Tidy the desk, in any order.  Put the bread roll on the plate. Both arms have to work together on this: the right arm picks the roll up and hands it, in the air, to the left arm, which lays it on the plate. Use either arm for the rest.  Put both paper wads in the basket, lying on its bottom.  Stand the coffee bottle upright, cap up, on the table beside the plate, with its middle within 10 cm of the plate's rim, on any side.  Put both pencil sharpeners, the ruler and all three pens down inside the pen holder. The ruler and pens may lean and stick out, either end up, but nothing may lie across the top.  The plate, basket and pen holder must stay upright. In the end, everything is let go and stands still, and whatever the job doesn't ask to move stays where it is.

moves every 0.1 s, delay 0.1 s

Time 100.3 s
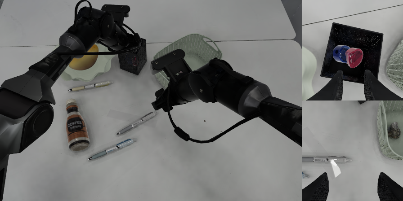C559 R508635338473587540584500555054 L478642385522587544597486479022

L497498476488481490500
L497500477488481491500
L497504477488481492500
L497505478488481492500
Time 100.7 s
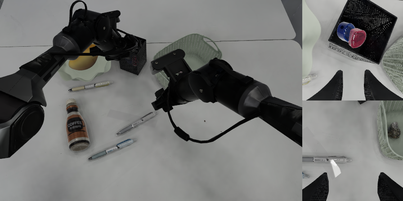C559 R508635338473587540584500555054 L476643377522591536597476503022

L497506478488480493500
L497506478488480493500
L496506478488480494500
L497506478488480494500
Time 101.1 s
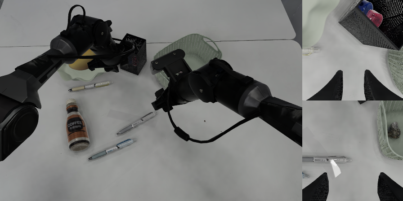C559 R508635338473587540584500555054 L474647369520594527592472529022

L496506478488480495500
L496506478488479495500
L496507479488479496500
L496507479488479496500
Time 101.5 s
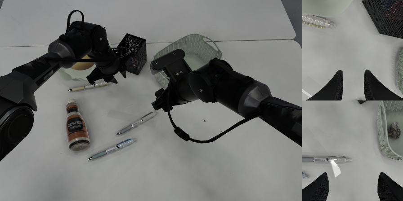C559 R508635338473587540584500555054 L472651362519596519581474553022

L495507479488479497500
L494507478488479498500
L494507478488478498500
L494507479489478499500
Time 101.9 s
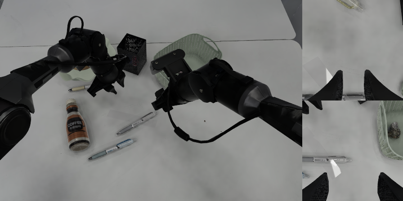C559 R508635338473587540584500555054 L471655355518598510565480573022

L496503486493485499500
L496502488493487500500
L496502488493487500500
L496502487493487500500
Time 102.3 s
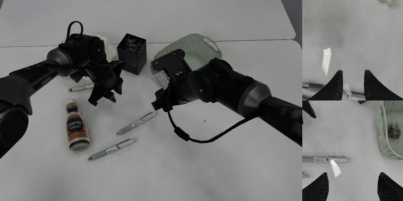C559 R508635338473587540584500555054 L470657350517598504551488585022

L497501491495491500500
L497500493496492500500
L497500493496492500500
L497500492496492500500
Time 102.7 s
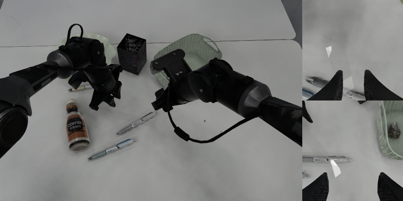C559 R508635338473587540584500555054 L469659346517599500542493591022

L498500491495492500500
L497500491495491500500
L497500493496493500500
L498499496498495500500
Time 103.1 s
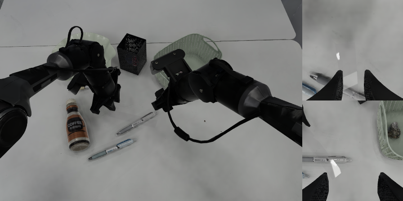C559 R508635338473587540584500555054 L469660344517599496534498594022

L498497498
L499497499
L499496500
L499496500
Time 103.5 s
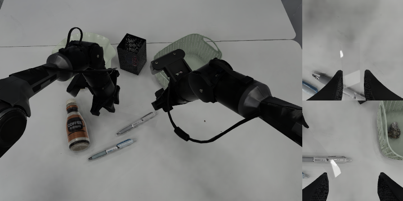C559 R508635338473587540584500555054 L468660343516599495532499595022

L499497500
hold
hold
hold
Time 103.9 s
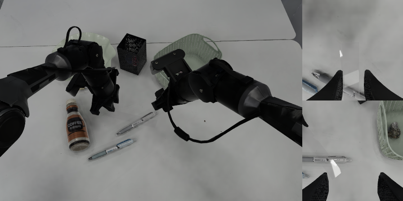C559 R508635338473587540584500555054 L468659343517599496531499595022

hold
L500503499500500500529
L501506499500500500529
L501508499500499500515
L502507500
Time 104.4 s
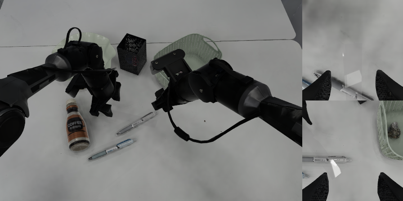C559 R508635338473587540584500555054 L468660342516599495531500595049

L502508501
L502510501
L502511501
L502510501
